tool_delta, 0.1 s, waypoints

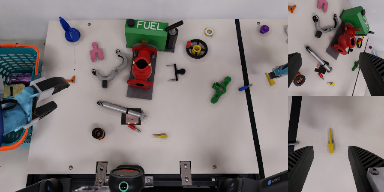R 467 639 270, -3 99 15, 96 -2 28, 53. L -231 503 150, 48 64 60, 58 -74 34, 93. Camera 709, -1 96 28, 100 1 0

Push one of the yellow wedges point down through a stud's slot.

R503498522500500500476 L501500500499500500501
